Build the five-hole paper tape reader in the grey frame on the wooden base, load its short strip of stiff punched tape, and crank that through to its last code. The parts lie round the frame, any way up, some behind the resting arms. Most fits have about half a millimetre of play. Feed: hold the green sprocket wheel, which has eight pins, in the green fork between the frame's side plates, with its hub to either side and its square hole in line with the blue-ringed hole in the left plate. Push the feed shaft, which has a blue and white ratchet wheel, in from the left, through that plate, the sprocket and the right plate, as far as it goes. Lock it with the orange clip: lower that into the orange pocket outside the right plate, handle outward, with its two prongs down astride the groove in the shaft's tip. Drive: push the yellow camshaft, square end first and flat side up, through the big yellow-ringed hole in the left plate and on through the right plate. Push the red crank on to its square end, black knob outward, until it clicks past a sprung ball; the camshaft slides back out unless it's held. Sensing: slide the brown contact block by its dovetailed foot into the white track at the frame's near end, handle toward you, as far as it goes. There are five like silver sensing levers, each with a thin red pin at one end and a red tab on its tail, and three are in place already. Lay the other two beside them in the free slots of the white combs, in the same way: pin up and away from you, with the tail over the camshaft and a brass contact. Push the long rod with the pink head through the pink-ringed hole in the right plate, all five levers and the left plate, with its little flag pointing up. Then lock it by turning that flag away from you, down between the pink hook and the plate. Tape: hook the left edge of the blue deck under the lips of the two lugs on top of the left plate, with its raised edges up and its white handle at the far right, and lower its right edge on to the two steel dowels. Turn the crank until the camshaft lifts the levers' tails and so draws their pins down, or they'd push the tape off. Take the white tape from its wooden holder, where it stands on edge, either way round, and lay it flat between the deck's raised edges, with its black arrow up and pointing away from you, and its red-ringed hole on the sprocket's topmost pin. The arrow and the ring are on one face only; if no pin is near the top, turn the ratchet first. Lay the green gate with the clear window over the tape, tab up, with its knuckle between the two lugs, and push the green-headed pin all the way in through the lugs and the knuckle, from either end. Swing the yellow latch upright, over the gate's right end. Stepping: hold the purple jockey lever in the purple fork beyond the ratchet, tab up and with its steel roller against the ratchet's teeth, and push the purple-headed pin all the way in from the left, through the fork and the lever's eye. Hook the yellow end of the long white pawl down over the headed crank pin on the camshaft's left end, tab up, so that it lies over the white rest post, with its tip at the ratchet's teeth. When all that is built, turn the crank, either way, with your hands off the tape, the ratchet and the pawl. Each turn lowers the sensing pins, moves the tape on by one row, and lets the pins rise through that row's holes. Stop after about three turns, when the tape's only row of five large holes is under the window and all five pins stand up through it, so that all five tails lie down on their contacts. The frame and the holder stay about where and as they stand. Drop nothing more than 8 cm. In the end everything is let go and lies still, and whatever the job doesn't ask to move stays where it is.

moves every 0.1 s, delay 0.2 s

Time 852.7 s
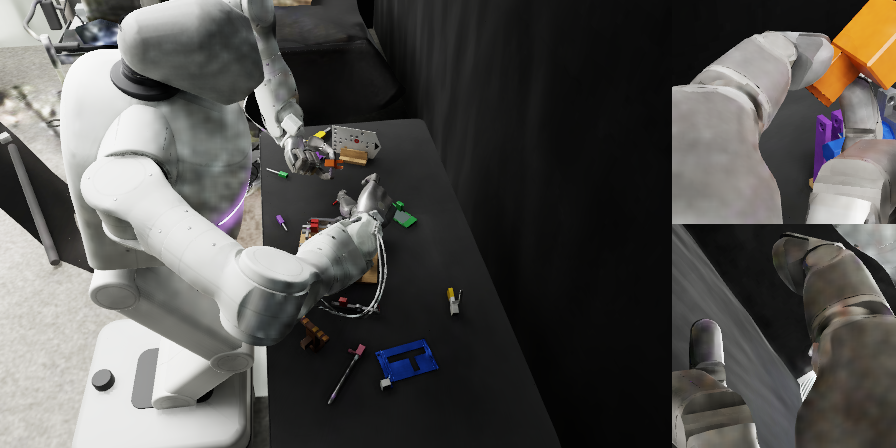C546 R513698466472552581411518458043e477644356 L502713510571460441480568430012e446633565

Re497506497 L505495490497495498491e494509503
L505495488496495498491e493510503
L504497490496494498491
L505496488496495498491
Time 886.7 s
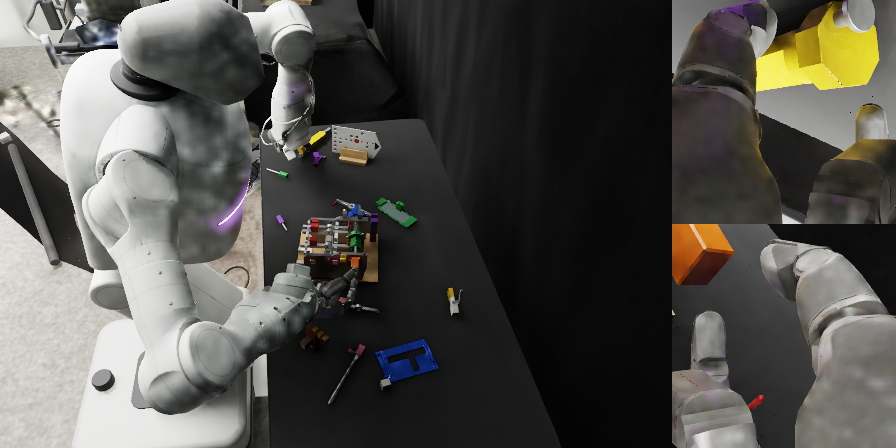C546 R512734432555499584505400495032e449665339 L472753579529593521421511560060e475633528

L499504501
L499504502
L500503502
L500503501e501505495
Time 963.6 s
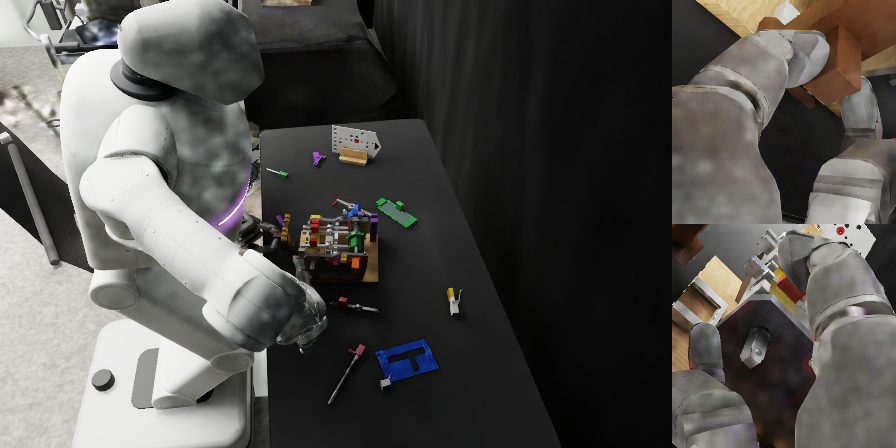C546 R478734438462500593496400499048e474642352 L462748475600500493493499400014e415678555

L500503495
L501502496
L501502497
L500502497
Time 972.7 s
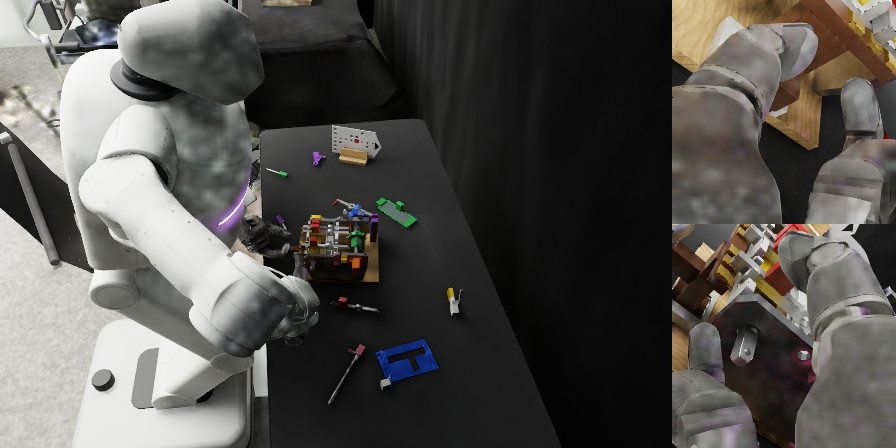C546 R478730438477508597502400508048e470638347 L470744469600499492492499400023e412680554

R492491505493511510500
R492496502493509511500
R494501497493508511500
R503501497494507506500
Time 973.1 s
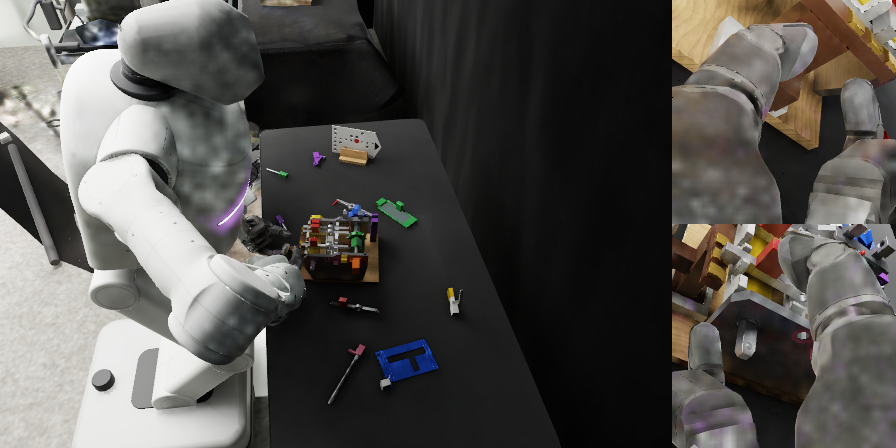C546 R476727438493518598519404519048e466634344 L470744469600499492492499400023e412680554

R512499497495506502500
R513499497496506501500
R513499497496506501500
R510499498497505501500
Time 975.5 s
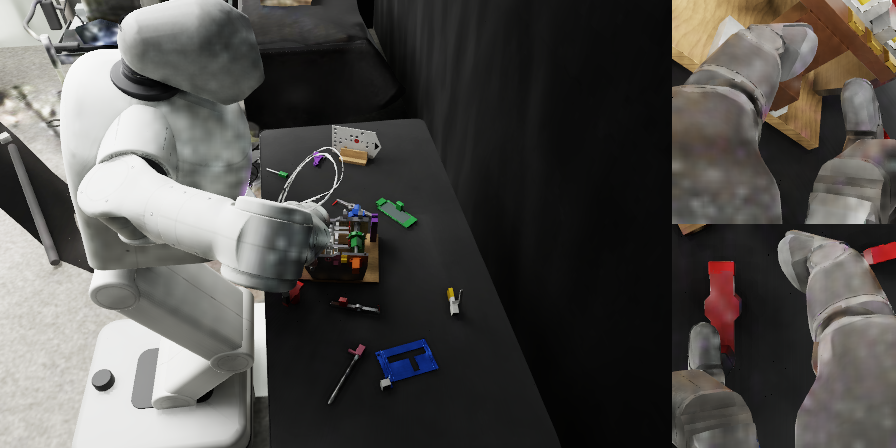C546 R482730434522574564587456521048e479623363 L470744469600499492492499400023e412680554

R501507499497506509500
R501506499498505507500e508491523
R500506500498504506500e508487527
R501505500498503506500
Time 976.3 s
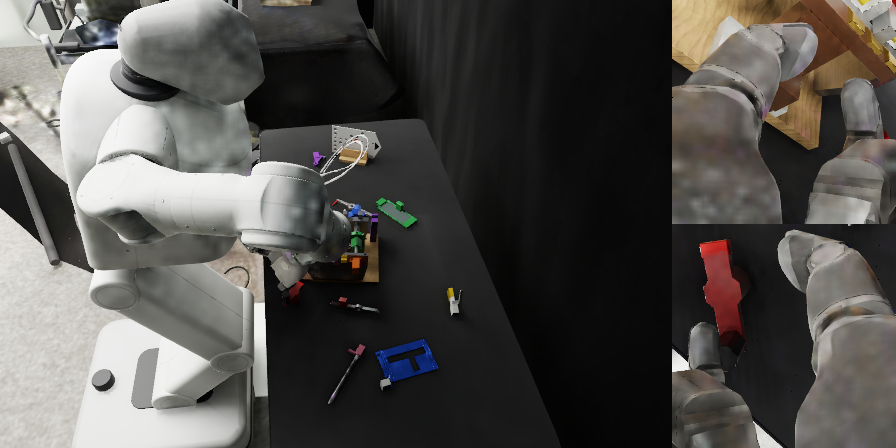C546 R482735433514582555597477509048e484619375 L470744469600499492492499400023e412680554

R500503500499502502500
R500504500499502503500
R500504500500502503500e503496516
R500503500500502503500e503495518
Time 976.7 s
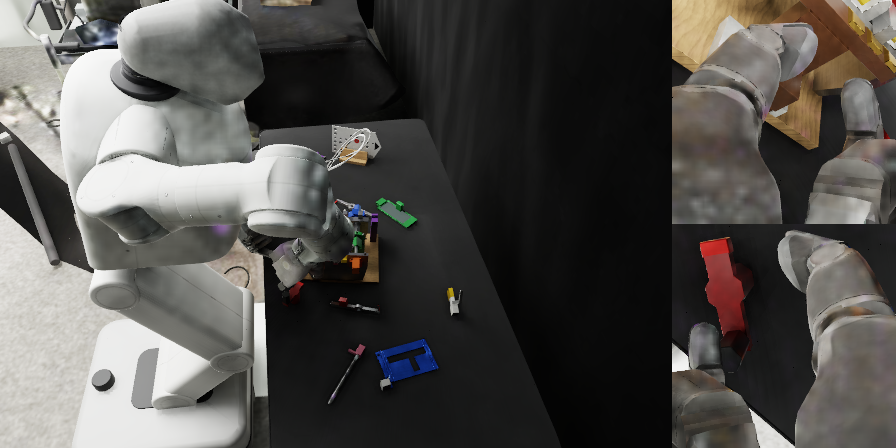C546 R483736433513583554598480507048e485618381 L470744469600499492492499400023e412680554

R501503500499501502500
R500504500499501502500
R500504500499502503500
R500503500499502503500
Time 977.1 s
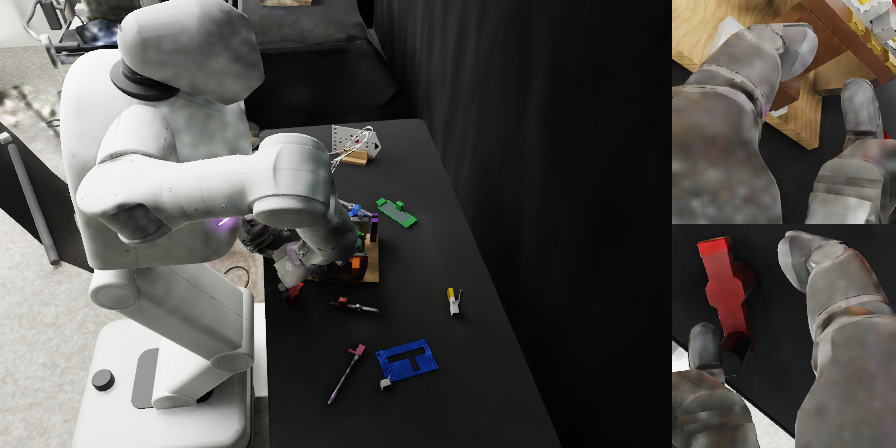C546 R483737434511584553599484505048e486618384 L470744469600499492492499400023e412680554

R500503500500501503500
R500503500500502503500
Re501500506
Re500498506
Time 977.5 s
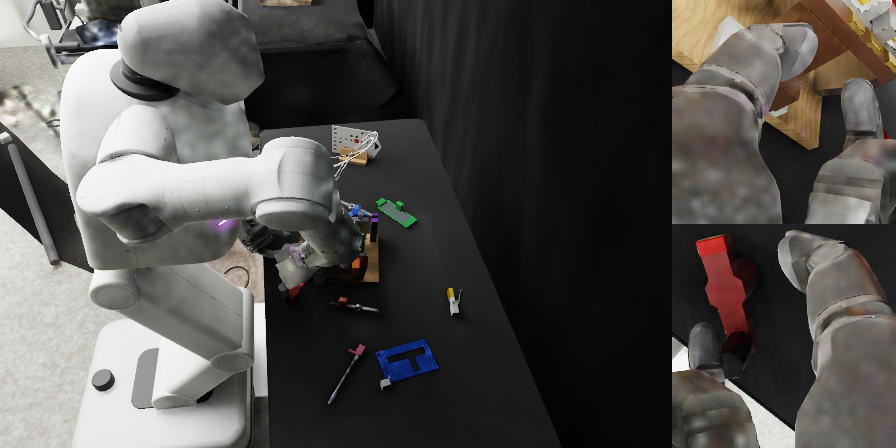C546 R483739434509585552599488502048e487620385 L470744469600499492492499400023e412680554

hold
hold
hold
R491494498500506504500
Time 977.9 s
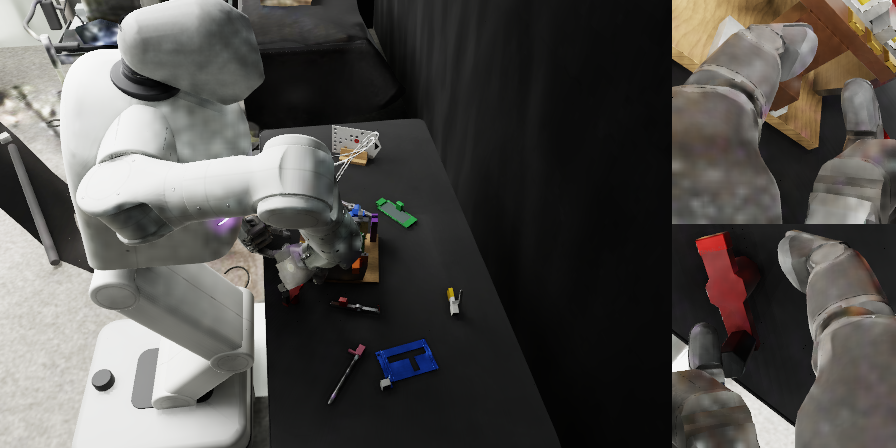C546 R483739433509585552599489502048e487619386 L470744469600499492492499400023e412680554

R481489495499512508500
R488499496499508505500
R495510499500503502500
R496513500500503502500
R496513500499503502500
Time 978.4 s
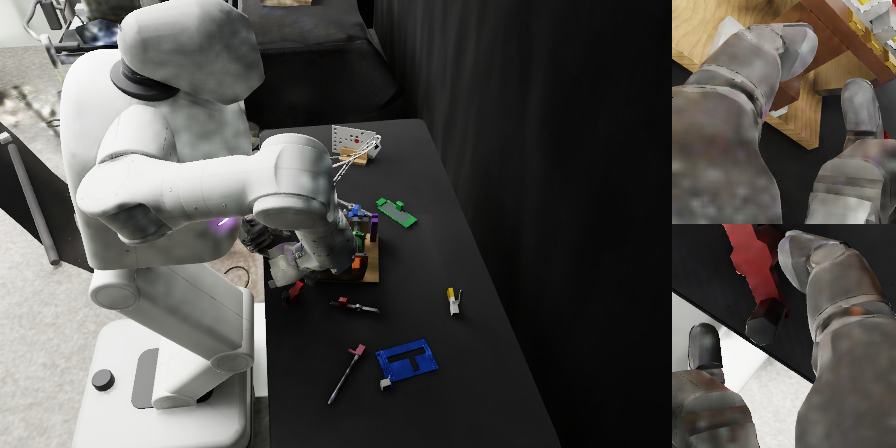C546 R478738432508586551599497490048e487619385 L470744469600499492492499400023e412680554

R496512499499502502500
R496511499500502501500
R497510500500502501500
R498506500
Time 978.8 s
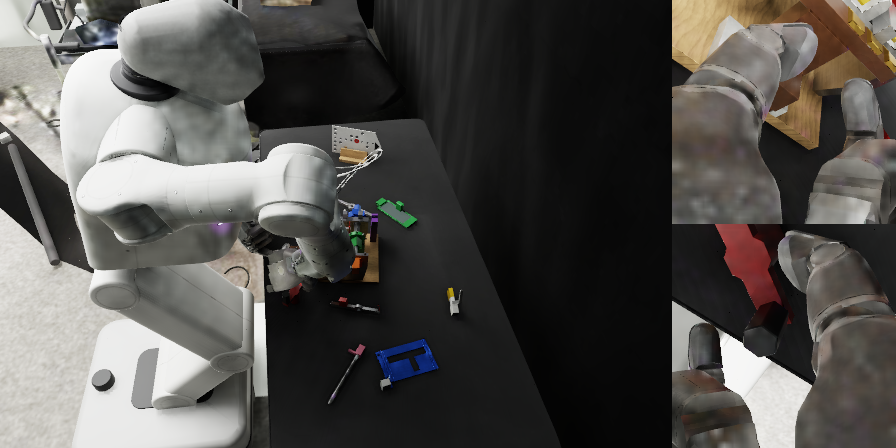C546 R476744432508586550599499486048e488624385 L470744469600499492492499400023e412680554

R499506500500500500495
R500508501500500500495
R499507501
R499506502
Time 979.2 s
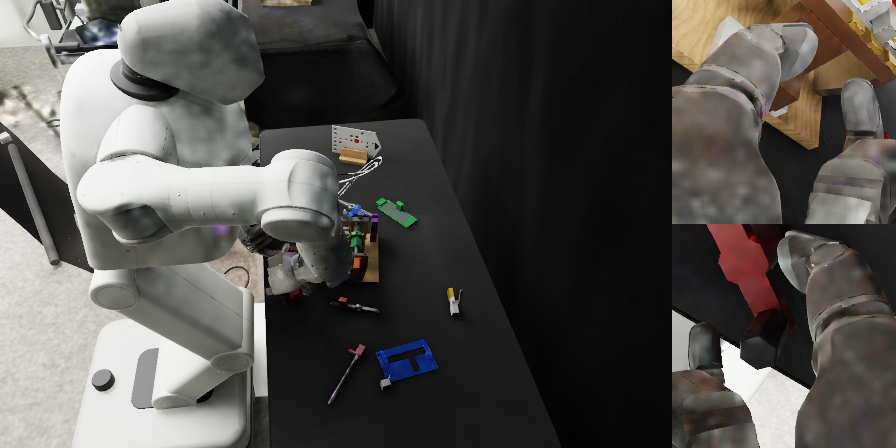C546 R476746432508586550599500485047e489626386 L470744469600499492492499400023e412680554

R500506502e501509496
R500506501e500508495
R500505500
R500504500
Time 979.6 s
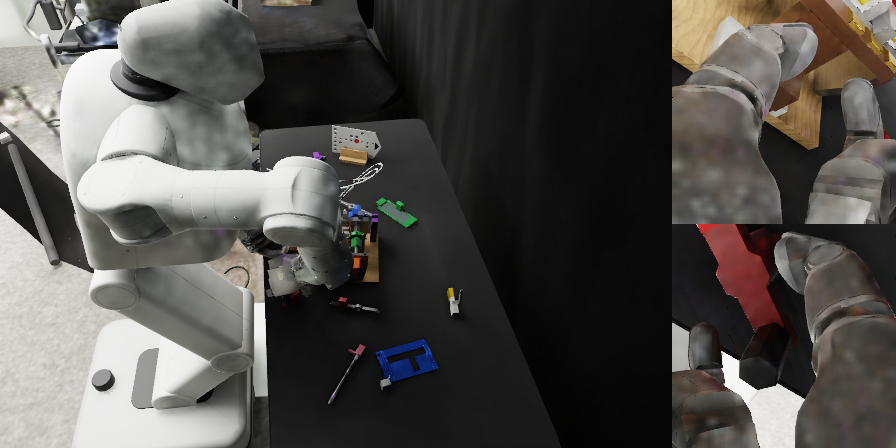C546 R476749433508586550599500485046e489630386 L470744469600499492492499400023e412680554

R499504500
R499503501
R500503501
R500504501
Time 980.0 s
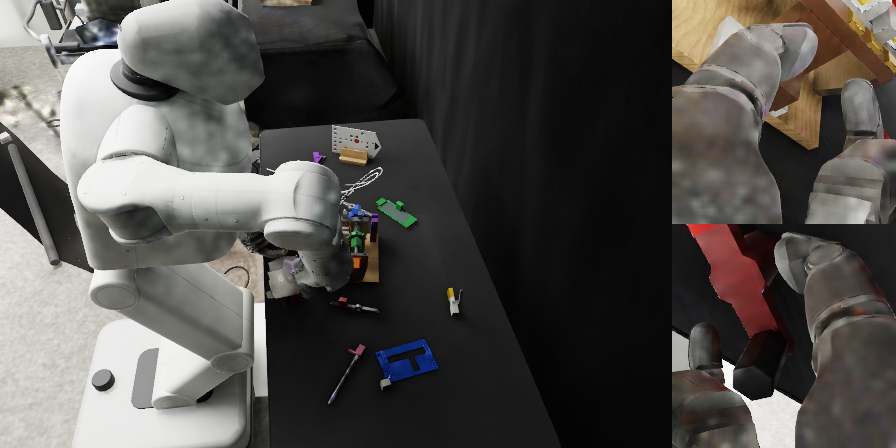C546 R476751433508586550599500485046e489631386 L470744469600499492492499400023e412680554

R500504501
R500503501
R500503501
R499504501
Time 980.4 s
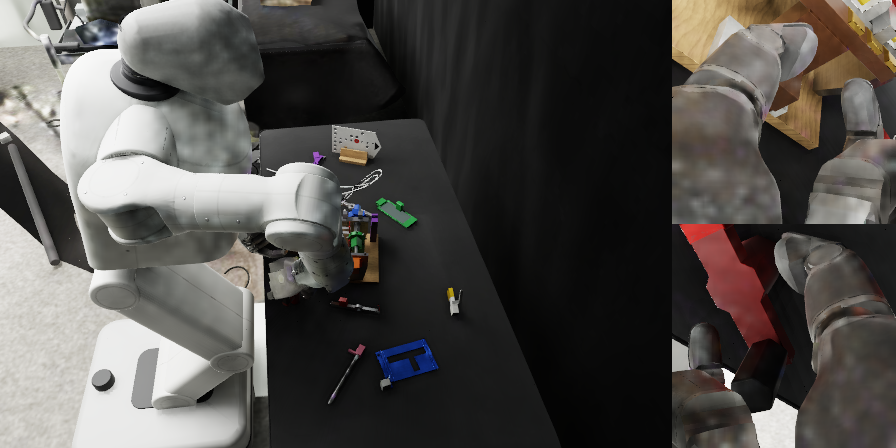C546 R476752434508587550599500485046e489633386 L470744469600499492492499400023e412680554

R499504501
R500503501
R500503501
Re500504496
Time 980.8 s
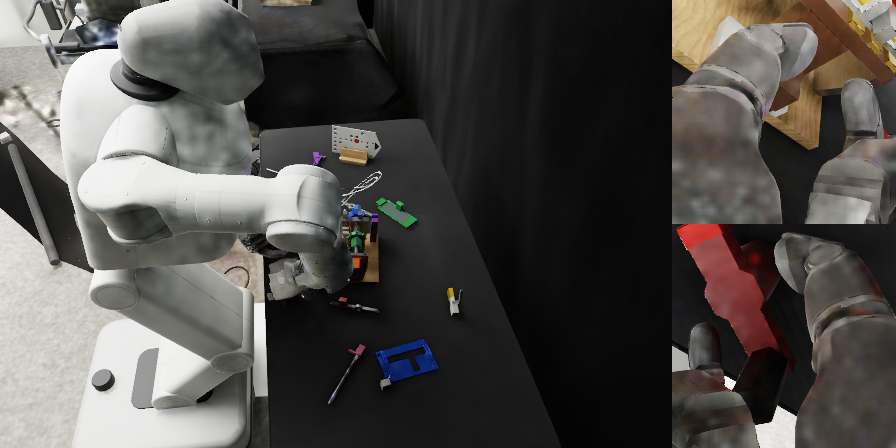C546 R476754434508587550599500485046e490634387 L470744469600499492492499400023e412680554

Re499503495
R500500499499500500460
R500500499499500500460
R500500499500500500481
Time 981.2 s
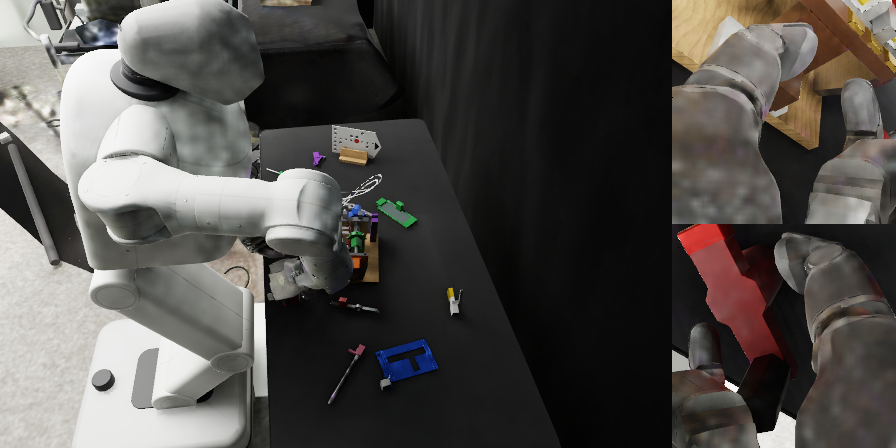C546 R476754434508586550599500485034e490635386 L470744469600499492492499400023e412680554

R500500500500500500481
R500500500500500500481
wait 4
R501481498501498498490 L502488508501506494525
R502462497501496495490 L503476516501511487525
R504475499501495493490 L503481515502509489511
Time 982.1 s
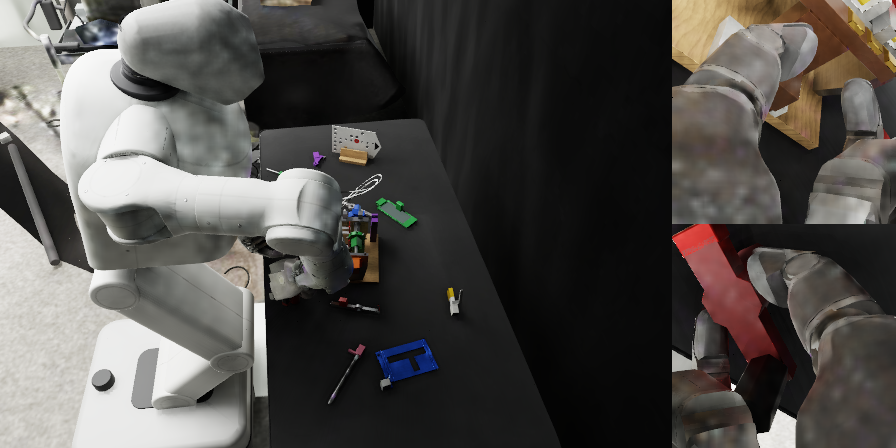C546 R476752434508586550599499485022e489634386 L470743469599498490490499401030e412679555

R502494500502494492490 L501487508502507492500
R500499499502494492490 L501488506501507493500
R501499499502495493490 L501490507501507494500
R501500500502494493490 L502491508503507493500
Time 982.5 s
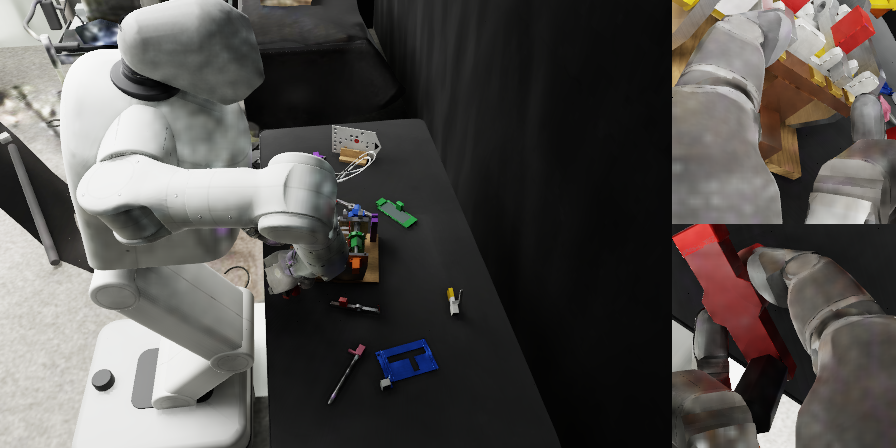C546 R476744434513584553599488495022e488625383 L471735474595482475476504403046e414672561

R501500499502493491490 L502491509505507492500
R502500499503493490490 L502490510505508491500
R502500500502496495490 L501494506502505495500
R501500499501497496490 L502496507503503496500
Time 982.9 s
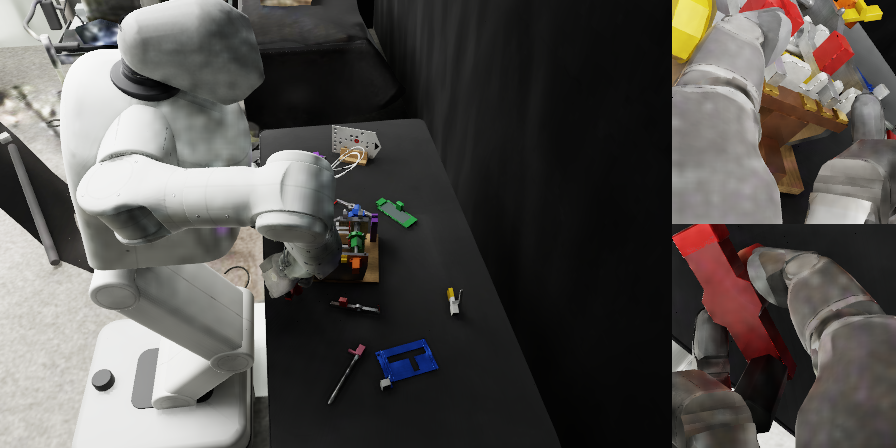C546 R477744433519579558597475504022e487623382 L471730478589472463466513407046e415668564

R501499499502495493490 L503494510505504494500
R501499499503495492490 L504494512505505493500
R501500499502495493490e498502492 L503495511505505494500
R502500499502495493490 L504493510505505493500e508488505
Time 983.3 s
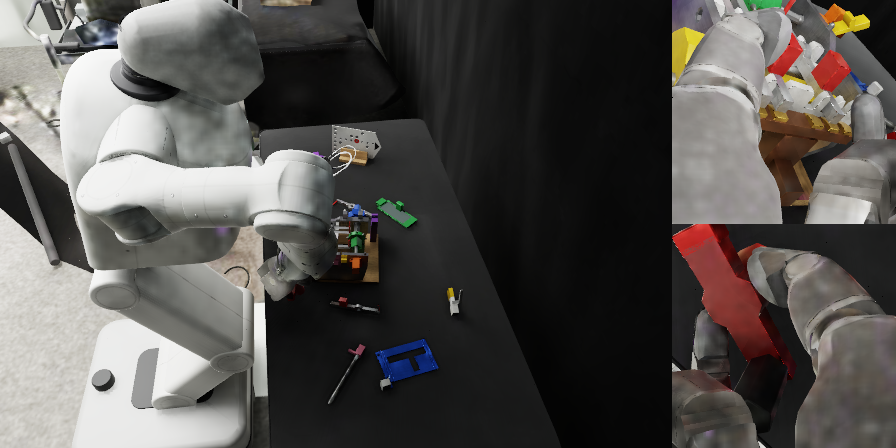C546 R477744433522576562594466509022e487623381 L472728482584467456462521410046e416664566

R501500499503494492490 L505491509505506492500e510488505
R501500499503493491490 L506490510505506491500
R501500499502496494490 L503494507503504494500
R502500499503495493490 L502493501502506493500
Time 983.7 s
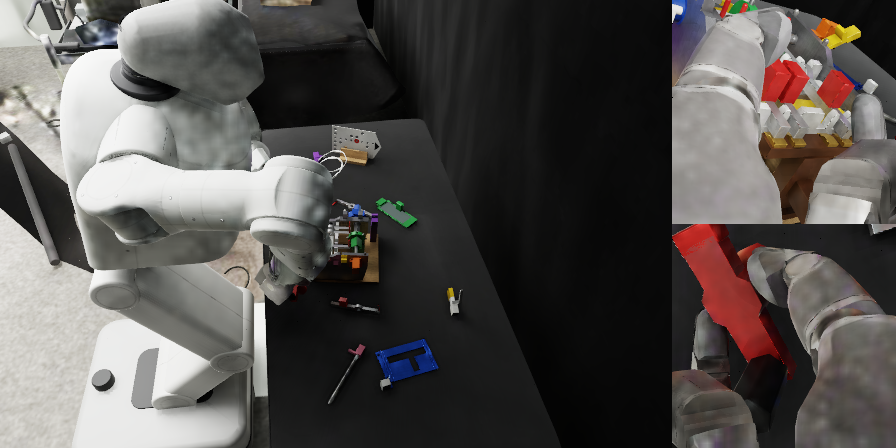C546 R478744433524571566588456515022e486623379 L474725485577463448458531415046e418660568

R503500499504492489490 L502488496502510489500
R502500499503494492490 L502491497502508492500
R501500499503495493490 L501492495501507493500
R501500499504493492490 L499491491500509492500e528492497
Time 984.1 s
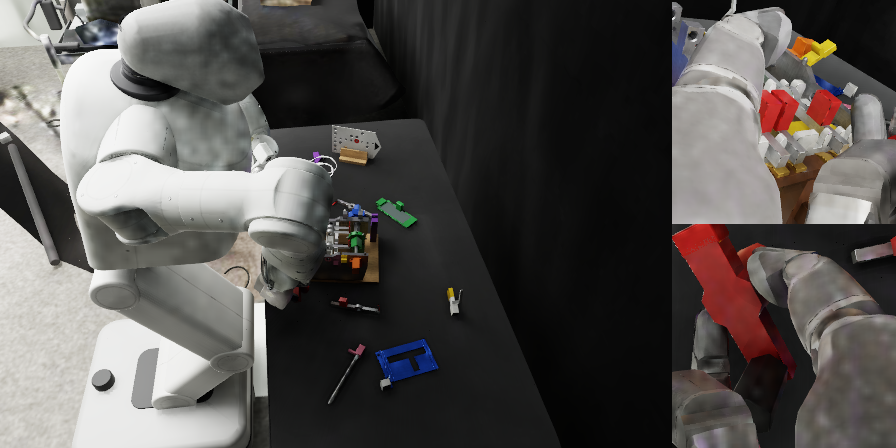C546 R479744432527564572580443521022e486623378 L475721485565455438453540422047e422658568

R501500499504493492490 L500490490499510492500e536489494
R502500498504492489490 L505487492500511489500
R502500498505490487490 L504487492501513487500
R501500499504494493490 L503492495501508492500
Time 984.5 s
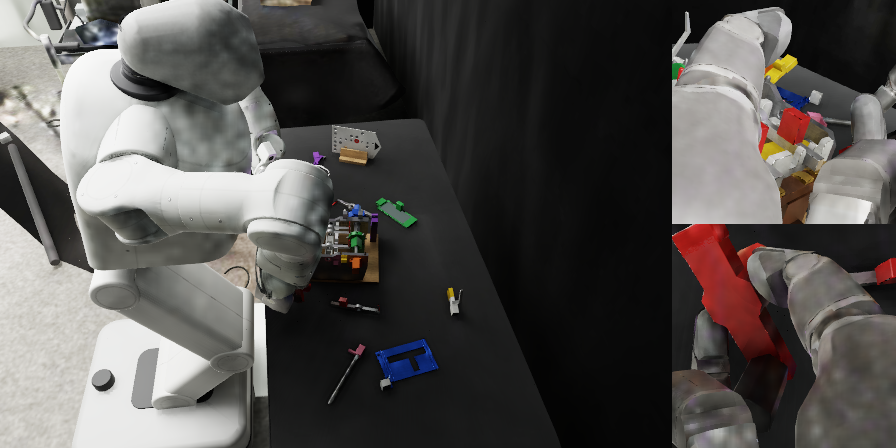C546 R480744432527555579567431526022e486624377 L474717482548448430447547429047e432654566

R501500499504494493490e499505494 L504493498502508492500
R502500499505490488490 L503493499504512489500e527484490
R502500498506489488490 L508491498504513486500
R503500498506489488490 L507492499505513486500
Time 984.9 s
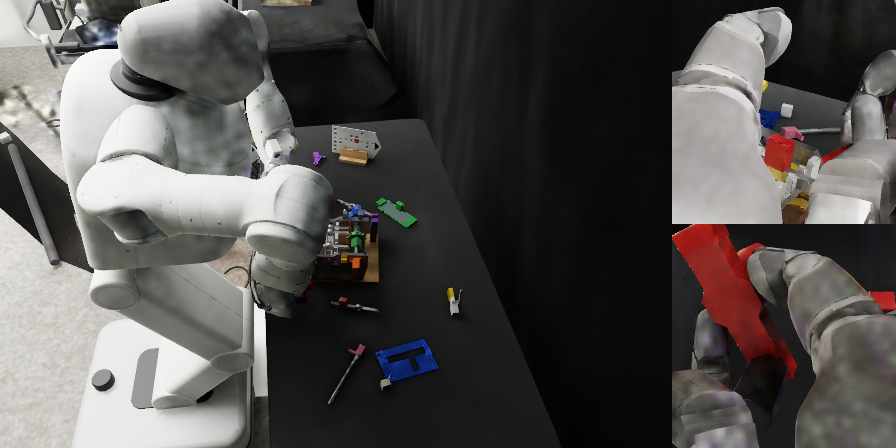C546 R480744431524545586552419528022e486626376 L475714481529445422444557440047e443649563

R503500498506489488490 L506493498505513487500
R502500498506488488490 L506494497505513487500e520486488
R502501498506487488490 L505495496506513487500
R502501498506487489490 L506495495506512486500
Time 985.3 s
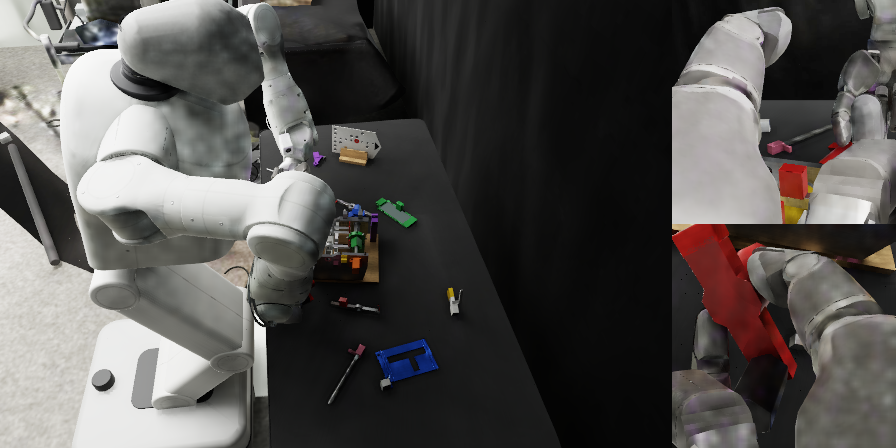C546 R481744431516534593533410528022e486628375 L477712480505447415446570453047e450644560

R503500498506488489490e499509492 L506497494506511486500
R503500498506487489490e497510489 L506498493507510486500e518482486
R503500498506487490490 L506498493507510486500e519480484
R503500498506486491490 L507497492507511485500
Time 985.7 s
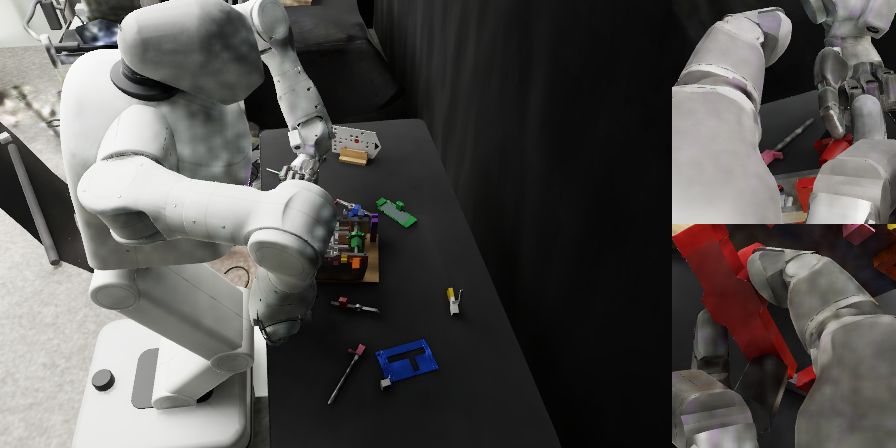C546 R483744430499522597508403522022e487632375 L479710478476459412458586472047e457637555

R502500498505485491490 L506500492508509485500
R502500498505486491490e496508487 L506500491508509486500
R503501498505485492490e494509482 L507500490507509486500e513482484
R504501497504485492490 L507501489507509485500e514481482
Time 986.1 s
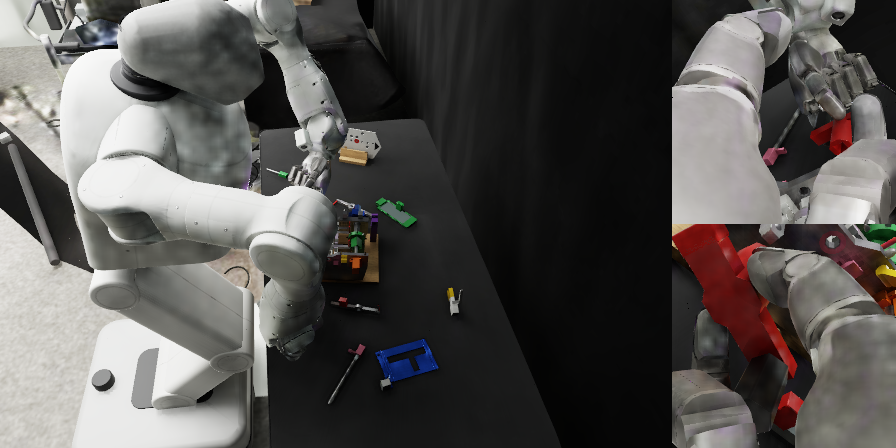C546 R484743429480515597490401513022e486635374 L482710474456477413475596488047e462630550

R503500499504485492490 L506502488508510485500
R503500499504484493490e497506494 L506503488509509486500
R502500499502491497490e494505486 L504501493505505492500
R502500504501495498490 L504501493504505493500
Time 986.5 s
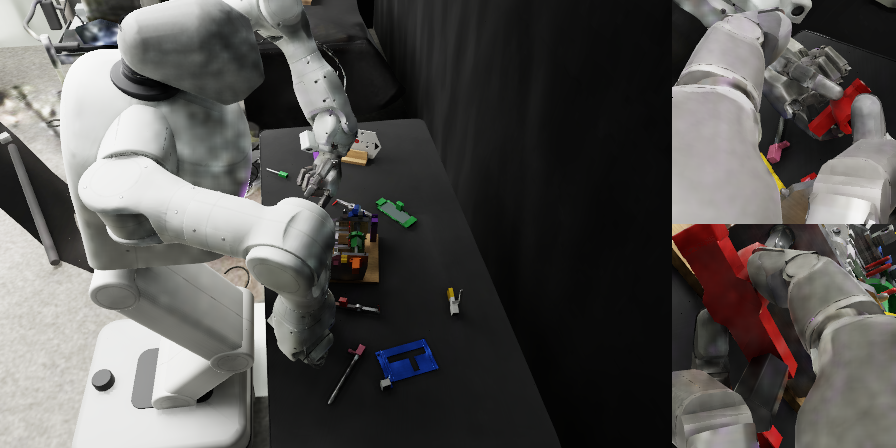C546 R485744428461513591477403504022e486638371 L484711470443496418494600500047e466624545

R501500511501493497490 L505504490507507489500
R501500509501495498490 L504502491505505491500
R500500503e496504490 L504503491504505492500e506490487
Re494504486 L504505490506506490500e507490484
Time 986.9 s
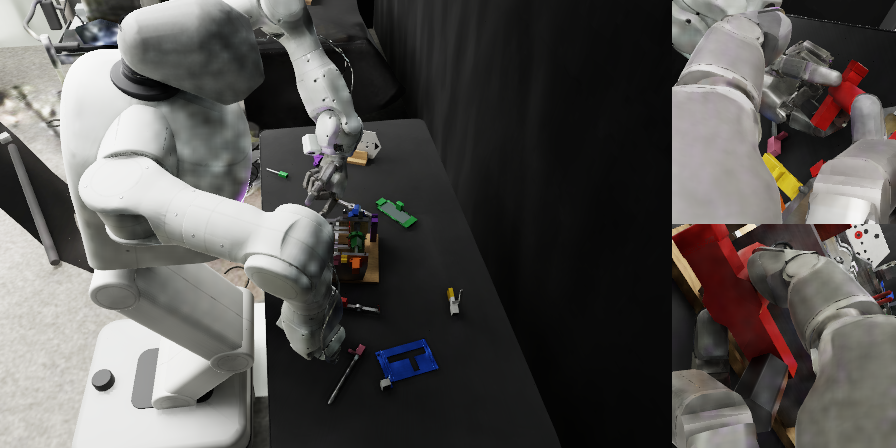C546 R486744431452514586473404500022e485639370 L486712466436512424509599509047e469620540

L504503489506506491500
L504504491504505493500
L503505492504504493500
L503504492504503494500
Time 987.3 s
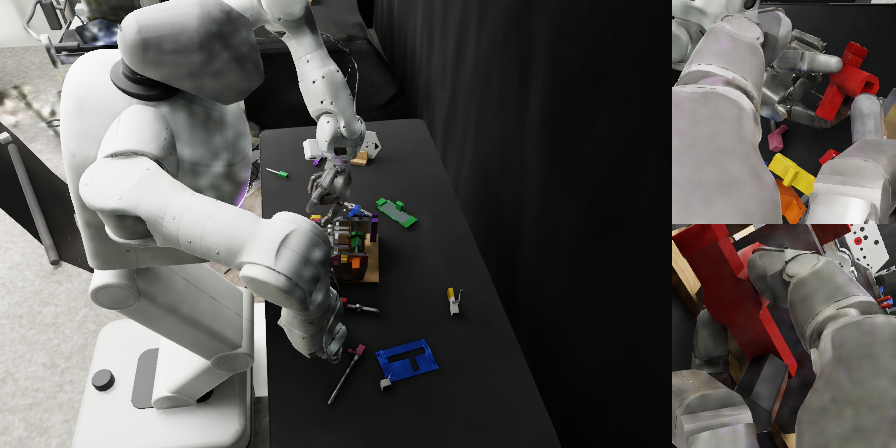C546 R486744431451513586473404499022e484640367 L487714462432526431522596515047e471617535

Re496502492 L502503493503503495500
Re496503491 L502503494503503495500
L502502495502502496500
L501502495502502497500
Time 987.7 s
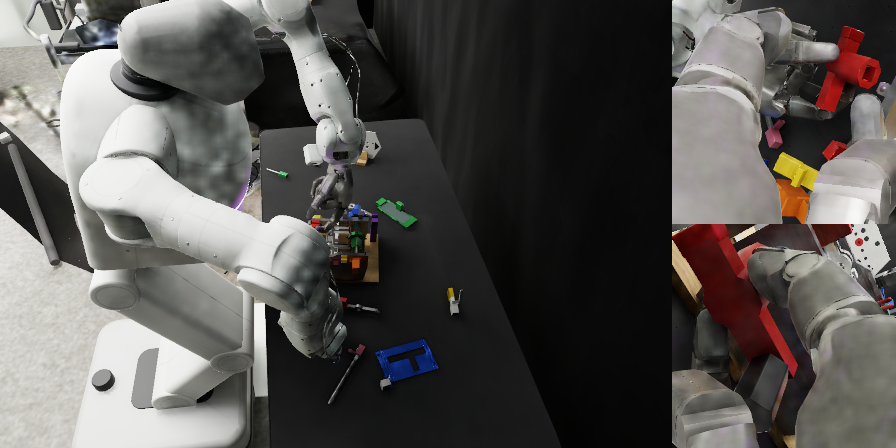C546 R486744431451513586473404499022e483641366 L488716459432535435530594518047e472616532

L502503495502502497500
L502503496501502497500
L501502497501501498500
L501502497501501498500
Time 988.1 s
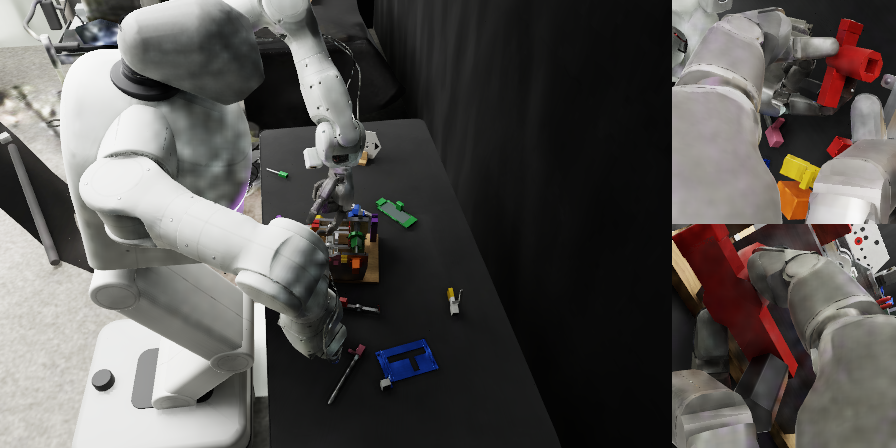C546 R486744431451513586473404499022e483641365 L489717457432540439536591520047e473616529

L501502497501501498500
Re497502494 L501501496501501498500
Re497502494 L502501497501501498500
L501502497502501498500
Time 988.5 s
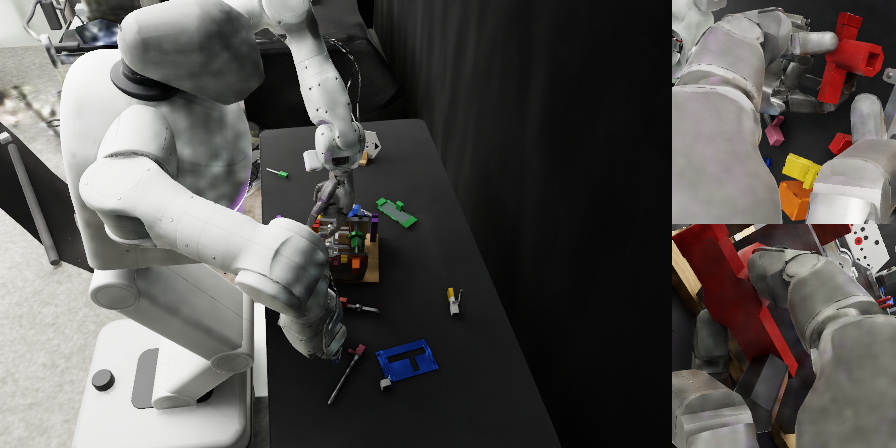C546 R486744431451513586473404499022e483641365 L489718455432543440538590521047e474616528

L501502497502501498500
L501502497501502498500
L502502497501501498500
L502501497501501498500
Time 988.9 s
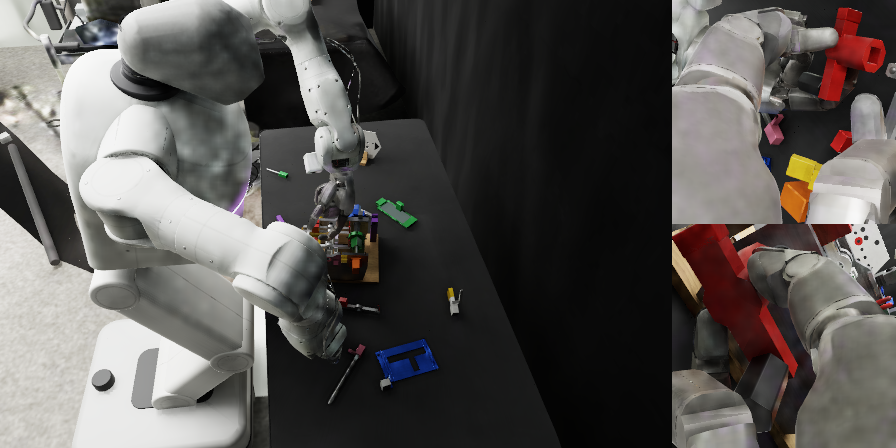C546 R486744431451513586473404499022e482641364 L489718454432546442541589522047e474615526

L501501497501501498500
L501502497501501498500
hold
hold
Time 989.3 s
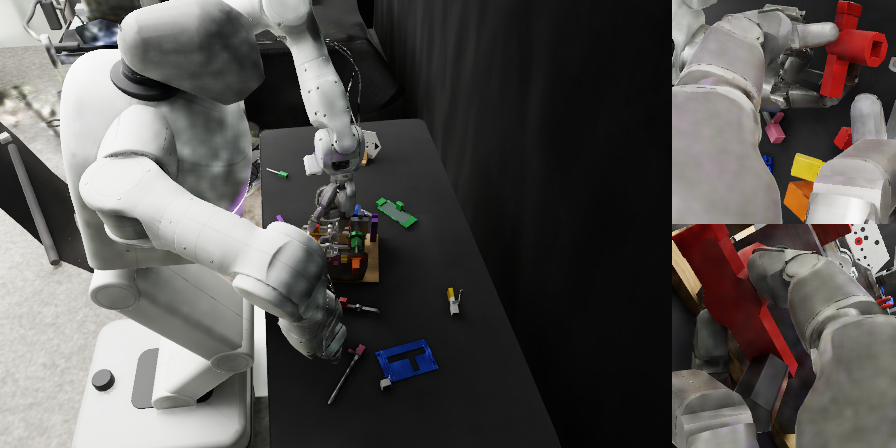C546 R486744431451513586473404499022e482641364 L490719453433548444544587522047e475615525

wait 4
R501500501498502500490
R502501503497505499490
R502500503497506498490
R501500502498504499490
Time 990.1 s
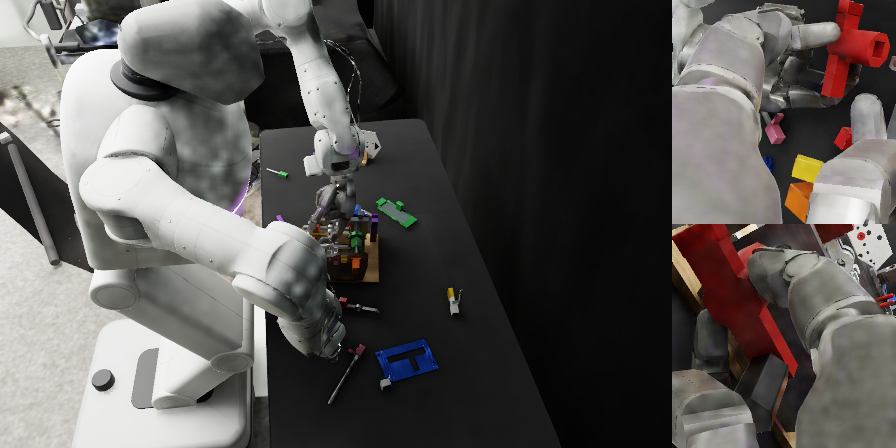C546 R486744432455516588472404503022e482641363 L490719453433548444544587522047e475615524

hold
hold
hold
hold
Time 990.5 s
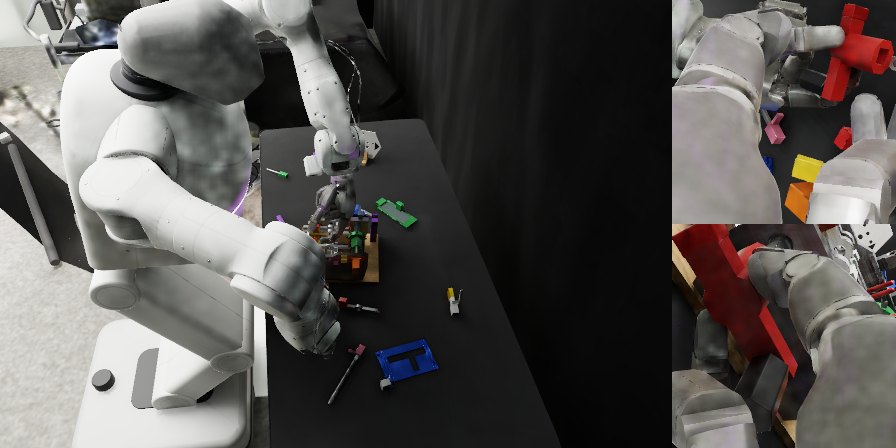C546 R486744432458518589471404505022e482640363 L490719453433548444544587522047e474615525

L502498506499498501500
L504496511498496501500
L504496513498495502500
L504496513498494502500
L504496512498494502500
L505496512498495502500
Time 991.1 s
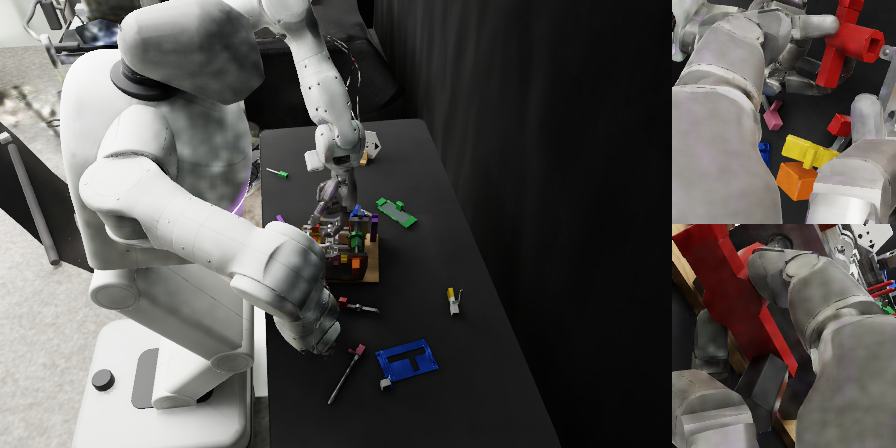C546 R486744432458518589471404505022e482640363 L492718458436546438541588523047e473615529

L503496509498496502500
L503497509498495502460
L503498512497493503460
L503499513497493503481
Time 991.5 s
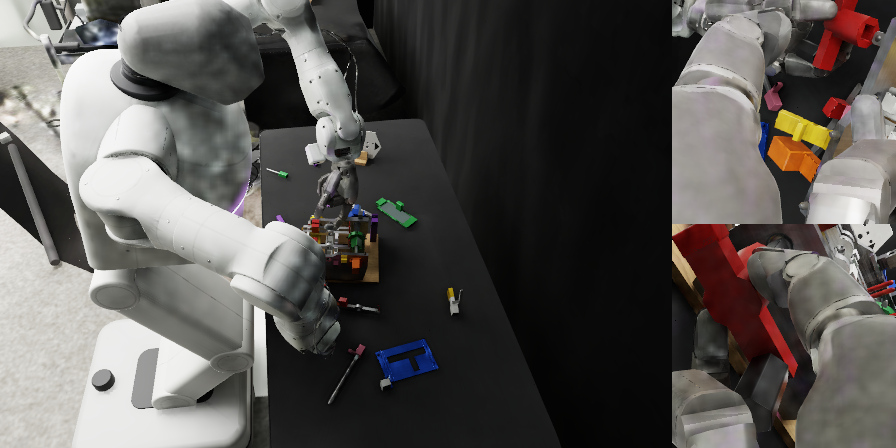C546 R486744432458518589471404505022e482640363 L494717463439543433537590524021e471615534

L503499513498493503500
L503498512498493503500
L502499513497493503500
L502501513497492503500
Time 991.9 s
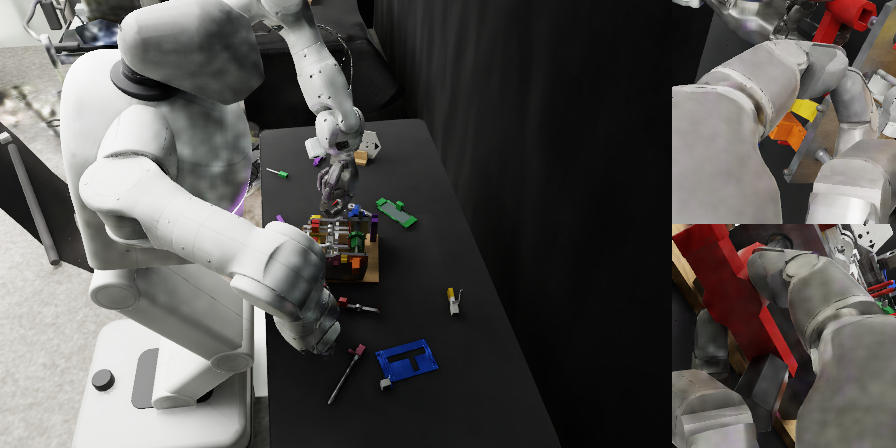C546 R486744432458518589471404505022e482640363 L495716469445538426531592524000e469615539

L502501513497491503500
L502501513497491503500
L502501508498495502500
L501502508499494503500
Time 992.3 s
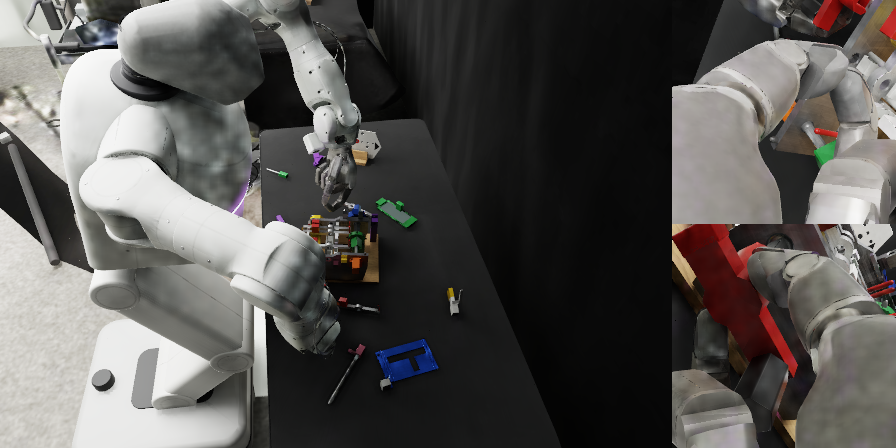C546 R486744432458518589471404505022e482640363 L496717474453533418524594524000e466616544

L502503511498491504500
L502504513498491503500
L501503511498492503500
L501505510498491503500
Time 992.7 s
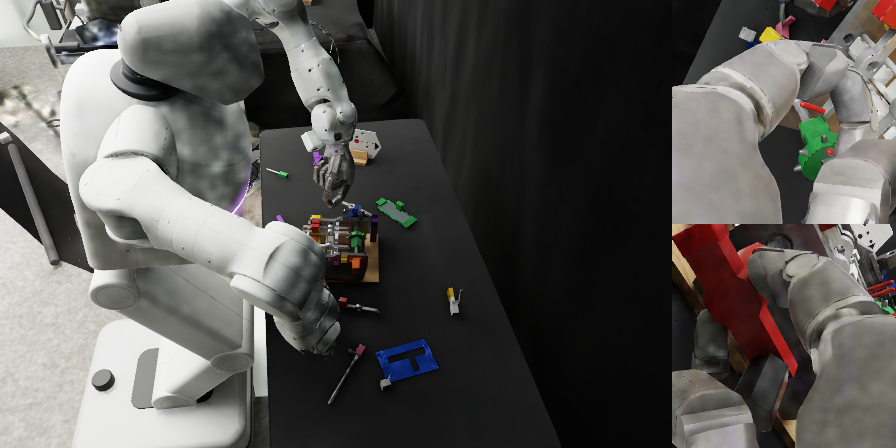C546 R486744432458518589471404505022e482640363 L497718479460530413518595524000e464618547

L501507511498490504500
L500507511498490504500
L500506509499492503500
L500507508499492503500
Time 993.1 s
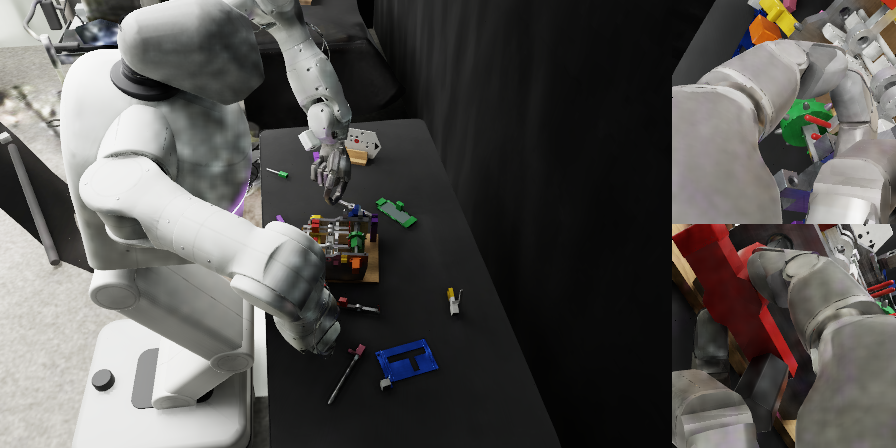C546 R486744432458518589471404505022e482640363 L497721484471526408510597524000e461620551

L500509508499490504500
L499510509499490504500
L499508506499492503500
L499509505499492503500
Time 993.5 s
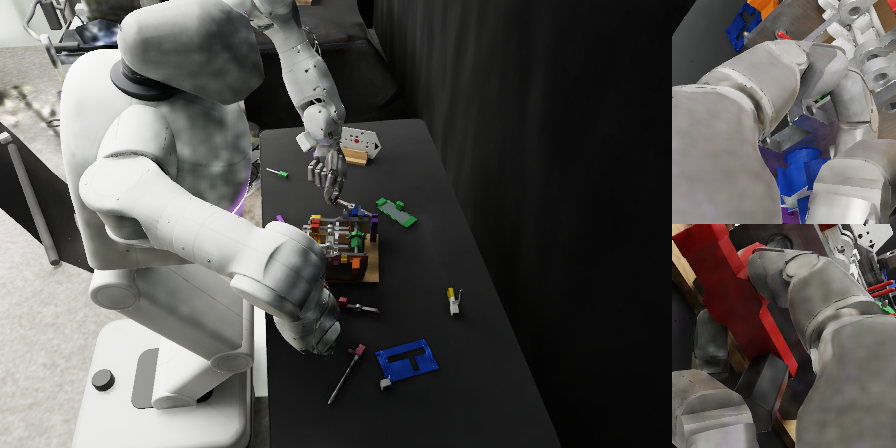C546 R486744432458518589471404505022e482640363 L497724487482524405502597524000e459622553

L498511506499491503500
L498512506499491504500
L498511505499492504500
L498511504500492503500
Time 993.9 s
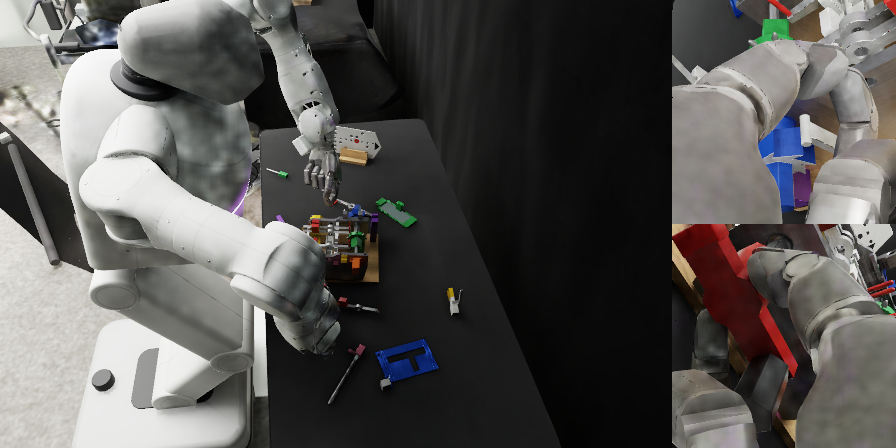C546 R486744432458518589471404505022e482640363 L496729490493522403494597522000e458625555

L498512503500492503500
L497512502500493503500
L498511502500493503500
L498509502500494502500
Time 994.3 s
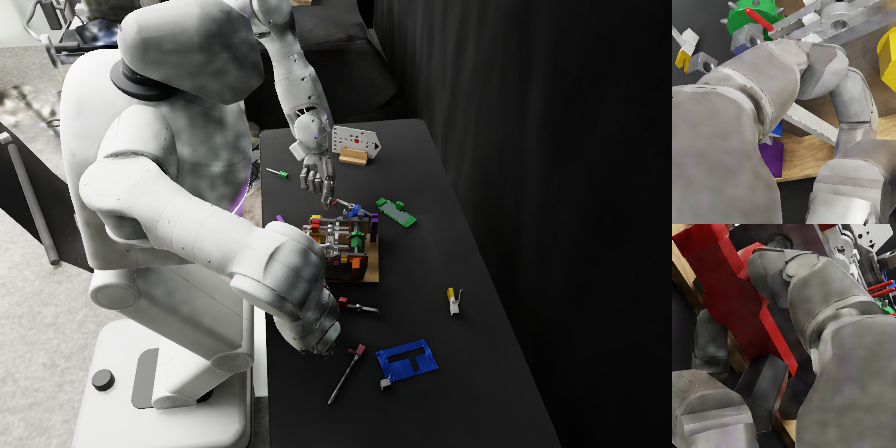C546 R486744432458518589471404505022e482640363 L495734491502522403488597522000e458629556

L499506502500496501500
L499506500500496502500
L498507500500496502500
L498506500500497501500
